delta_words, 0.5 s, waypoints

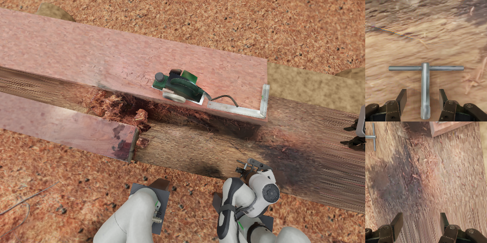R 684 699 94, 0 100 0, 41 0 91, 59. L 361 1030 -70, 8 98 16, 90 0 -43, 53. Camera 1053, 0 98 22, 100 0 0

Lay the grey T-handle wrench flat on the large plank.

R right 0 tipaway 0 open 1 L right 9 down 10 away 11 tipaway 1 tipright 1 close 1
